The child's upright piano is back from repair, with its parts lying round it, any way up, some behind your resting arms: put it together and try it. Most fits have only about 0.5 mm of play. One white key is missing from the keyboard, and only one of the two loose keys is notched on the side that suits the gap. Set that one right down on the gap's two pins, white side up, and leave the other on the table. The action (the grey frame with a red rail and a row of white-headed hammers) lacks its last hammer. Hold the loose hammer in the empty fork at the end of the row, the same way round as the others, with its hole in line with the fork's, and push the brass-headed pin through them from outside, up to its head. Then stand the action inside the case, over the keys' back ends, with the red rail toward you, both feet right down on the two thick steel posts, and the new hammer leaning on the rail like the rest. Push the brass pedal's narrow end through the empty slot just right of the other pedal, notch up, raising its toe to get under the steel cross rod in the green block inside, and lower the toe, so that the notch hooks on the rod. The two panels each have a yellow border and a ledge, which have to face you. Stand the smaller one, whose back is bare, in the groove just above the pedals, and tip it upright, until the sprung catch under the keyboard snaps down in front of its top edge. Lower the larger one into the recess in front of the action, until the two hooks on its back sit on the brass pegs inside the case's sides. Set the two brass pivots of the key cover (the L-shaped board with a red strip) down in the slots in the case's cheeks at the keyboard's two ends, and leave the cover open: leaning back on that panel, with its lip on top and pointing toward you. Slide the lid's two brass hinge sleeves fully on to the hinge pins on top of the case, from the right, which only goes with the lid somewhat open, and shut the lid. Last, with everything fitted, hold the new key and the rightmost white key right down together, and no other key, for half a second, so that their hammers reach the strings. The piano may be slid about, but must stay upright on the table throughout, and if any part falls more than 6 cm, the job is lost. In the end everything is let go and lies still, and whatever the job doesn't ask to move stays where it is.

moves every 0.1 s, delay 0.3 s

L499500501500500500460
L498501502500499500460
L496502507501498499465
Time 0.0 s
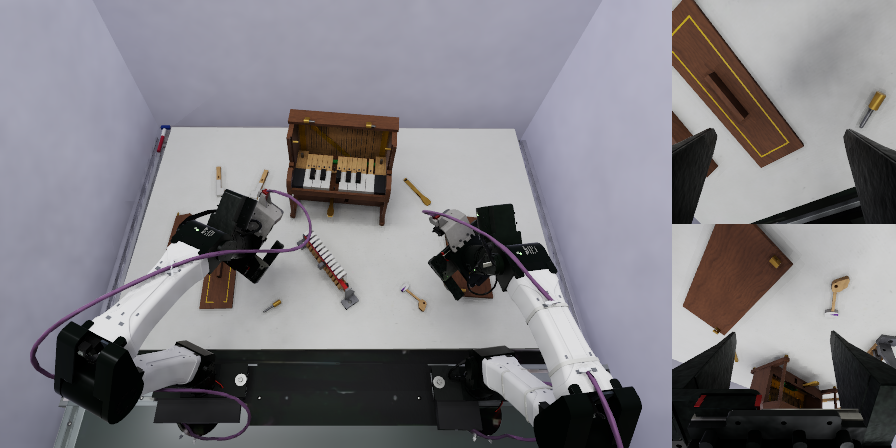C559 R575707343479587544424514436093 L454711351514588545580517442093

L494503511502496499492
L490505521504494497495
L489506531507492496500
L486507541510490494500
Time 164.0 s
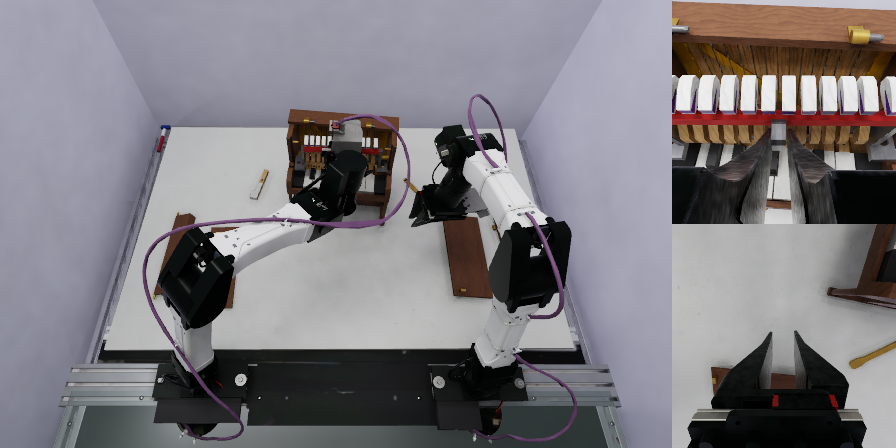C559 R554704374486599499489500599020 L510679404505517598600500495010

L500500506
L500500506501501500491
L500500507
L500498507502501499491
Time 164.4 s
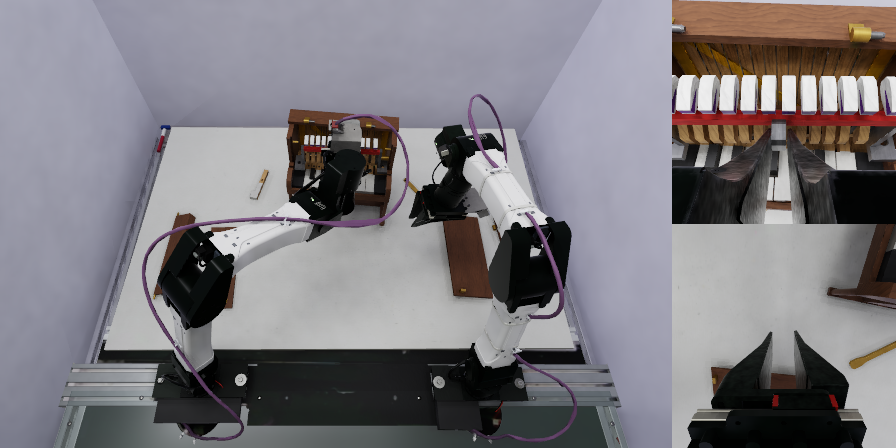C559 R554704374486599499489500599020 L510680405506517598600500494010

L499497507
L499497507502501499491
L499497507
L499497507
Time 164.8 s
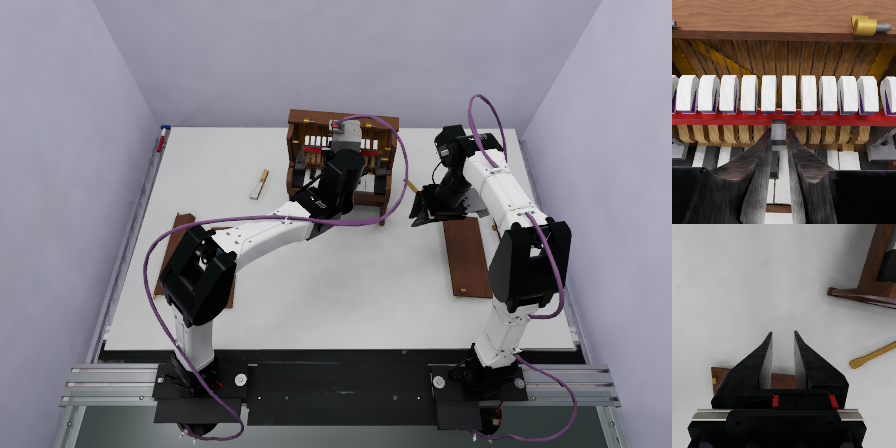C559 R554704374486599499489500599020 L510682406507518598600501493010

L500498507502501499491
L500497507
L500496507502501499491
L500495506503501499491
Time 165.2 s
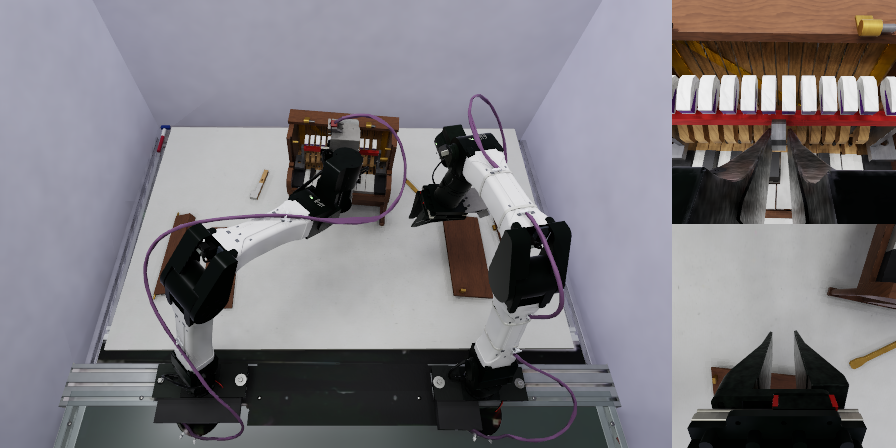C559 R554704374486599499489500599020 L510683407508519598600501492010

L500494506503501499491
L500493505503501499491
L500494504503500499491
L499494504
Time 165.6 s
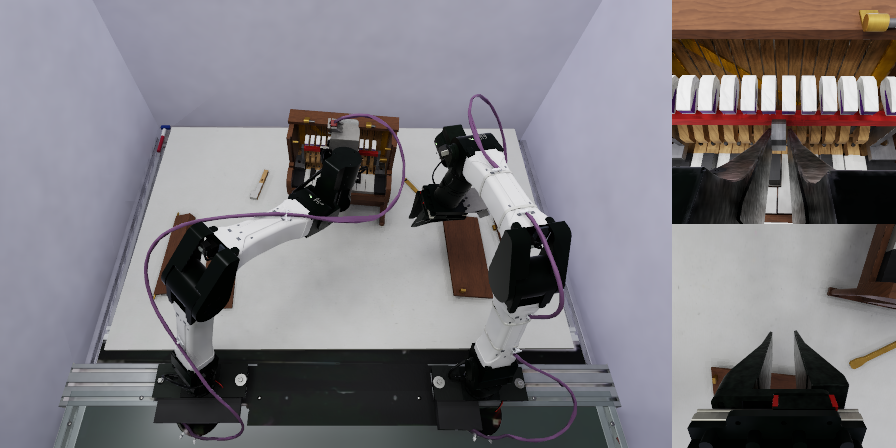C559 R554704374486599499489500599020 L510684408509520598600501490010

L499494503
L499494503
L499494503
L499494503
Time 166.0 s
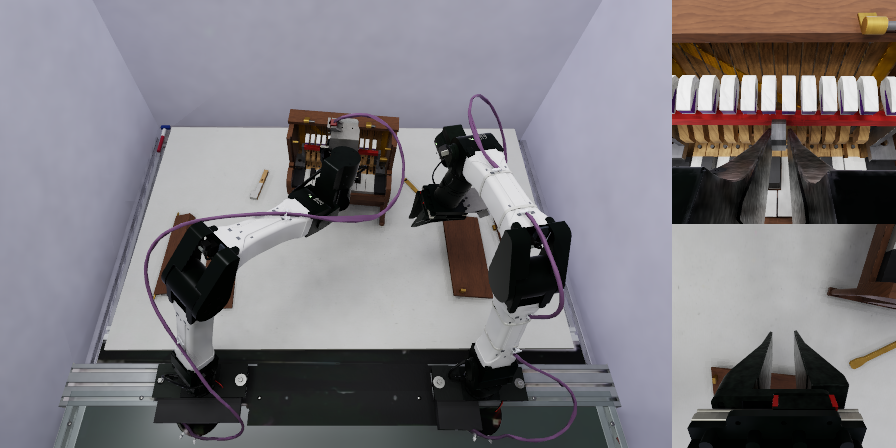C559 R554704374486599499489500599020 L510684409510519598599501490010

L499496502
L499497501
hold
hold
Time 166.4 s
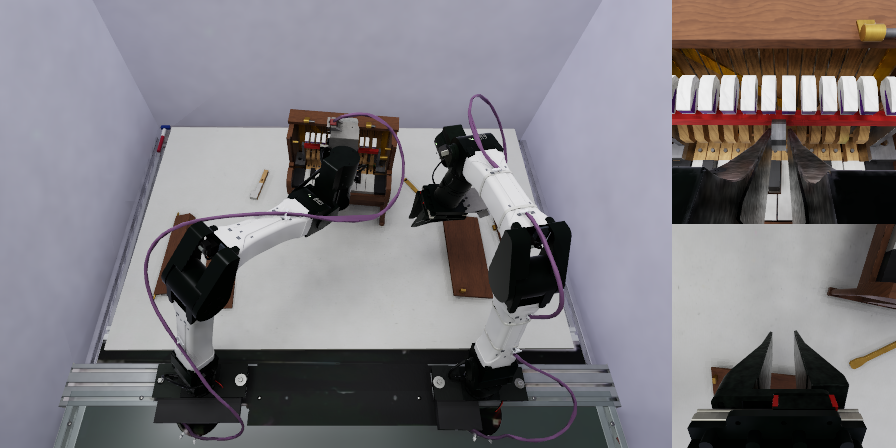C559 R554704374486599499489500599020 L510683409510518598599501490010

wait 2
L500500500
hold
L500500501
L500500502
L500500504
L500500505499500499491
L500498506
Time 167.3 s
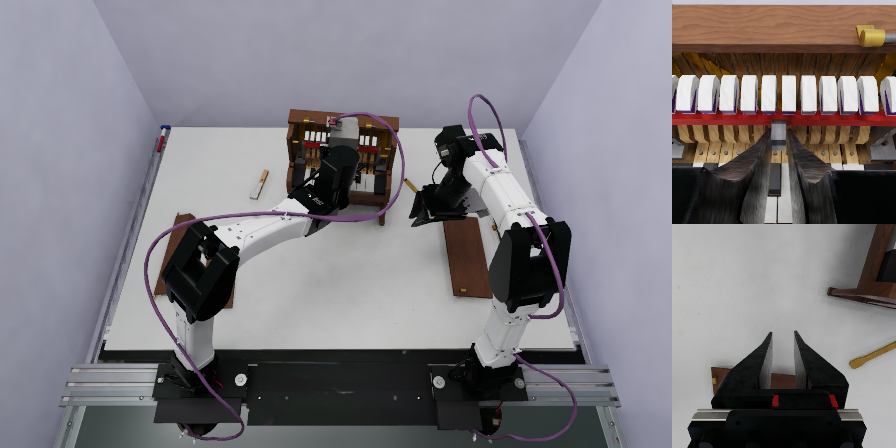C559 R554704374486599499489500599020 L510683410510517598599500490010

L501496507
L502494508
L502493509
L502492509
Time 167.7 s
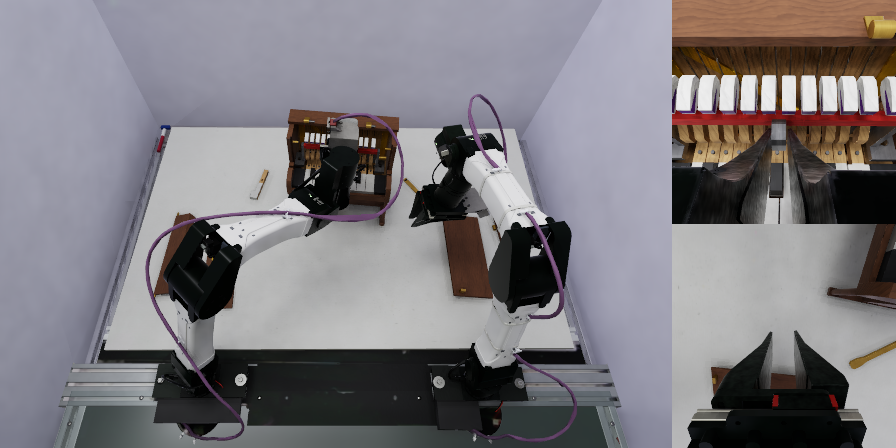C559 R554704374486599499489500599020 L509685410510518598599501490010

L501492510500500498491
L500493511
L500493512
L499494513499499498491
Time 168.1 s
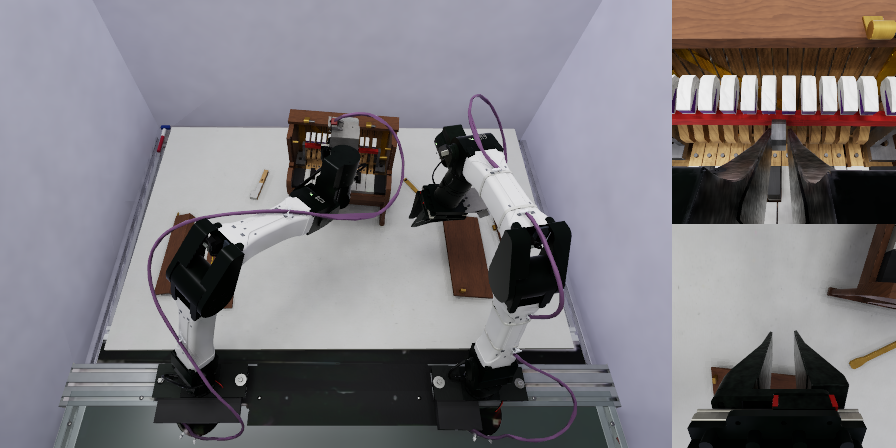C559 R554704374486599499489500599020 L510685411510518598599501489010

L500495511
L502495507
L502495506
L502495505
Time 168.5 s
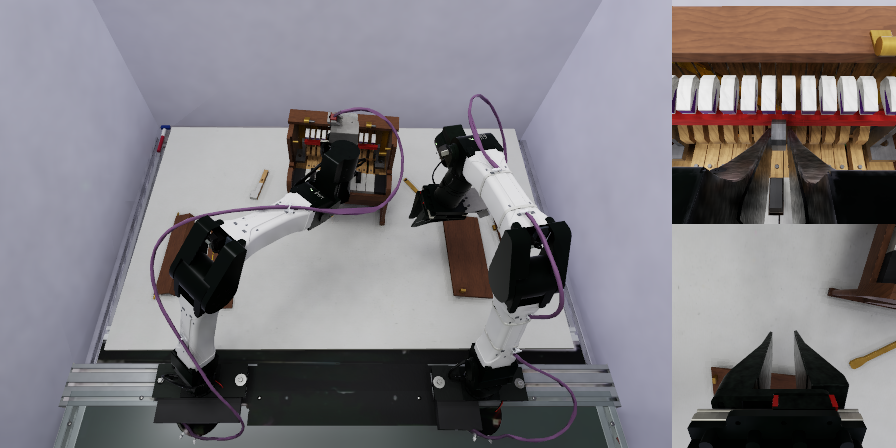C559 R554704374486599499489500599020 L510685415509518598600501490010

L502496505
L502496504
L502496503
L502496502
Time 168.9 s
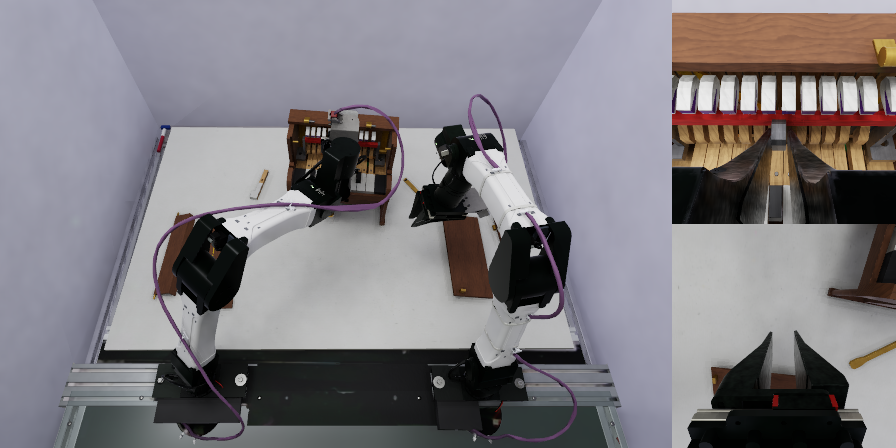C559 R554704374486599499489500599020 L510685416509519598600501491010

L502496502
L502495502
L502496501
L501496500
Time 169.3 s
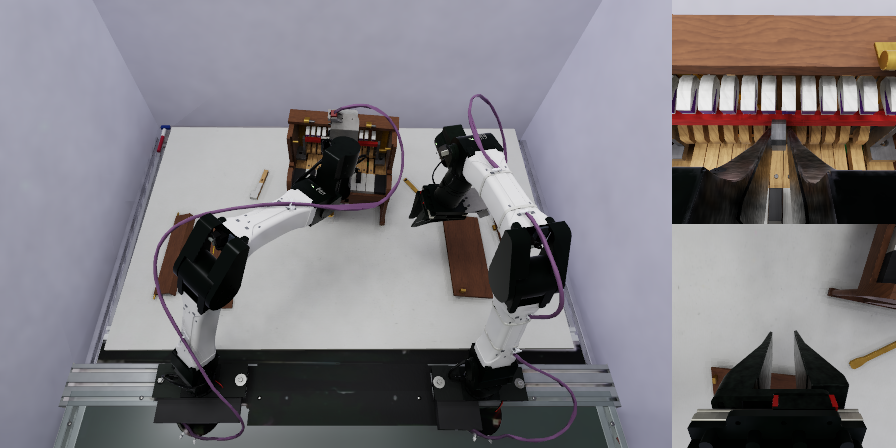C559 R554704374486599499489500599020 L510685417509519598600500491010

L501498499
L501498499
L501497500
L501496500
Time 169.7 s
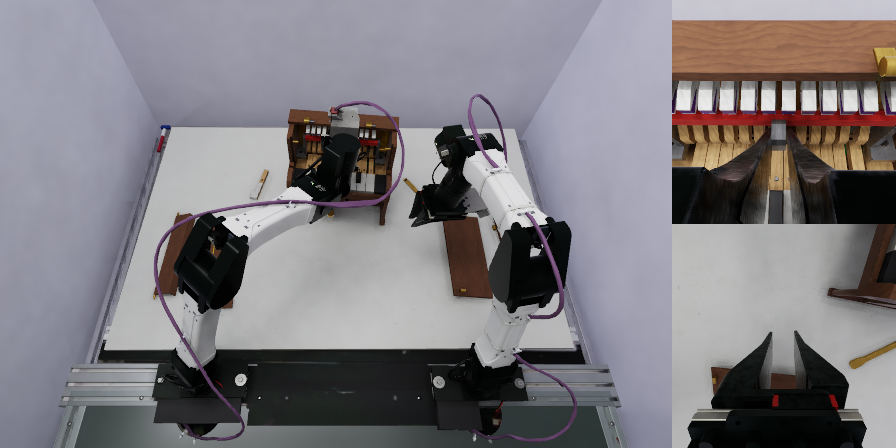C559 R554704374486599499489500599020 L510685417509520598600501490010

L501496500
L500496500
L500497500
L500498500
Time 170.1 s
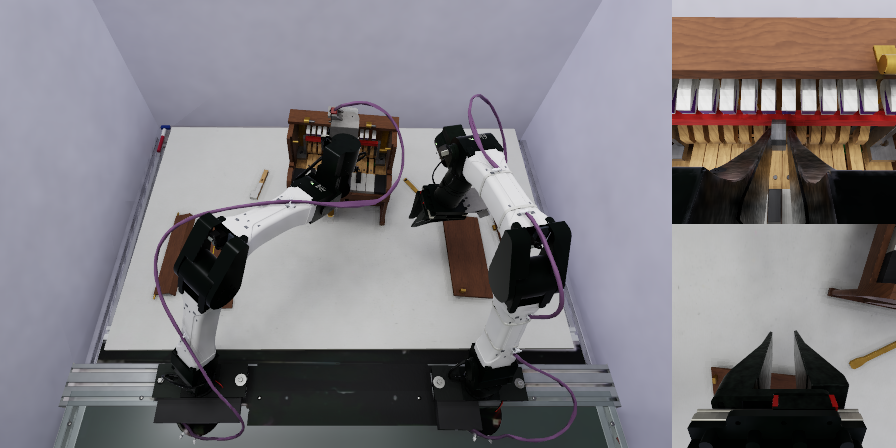C559 R554704374486599499489500599020 L510685417510520597599500490010

hold
hold
L500498500
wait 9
L502499499
L503499498
L501500499
L498500502
L497501502
L498501502
L501502500
L503502499
L504502499
L504503499
L500504502
L498504503
L498504503500499500491
L499505502
L502506500
L504507499499500501491
L504507499
